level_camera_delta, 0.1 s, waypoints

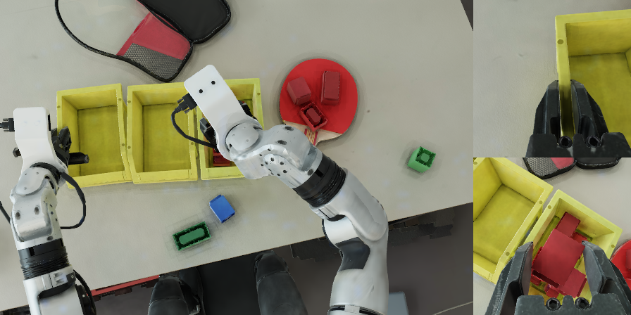R -31 690 264, -32 72 62, 82 -11 56, 45. L -314 766 257, -8 60 80, 100 0 10, 11. Camera 838, 0 96 26, 100 0 0

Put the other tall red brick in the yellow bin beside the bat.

R528507544491527489455 L501500500499500500489
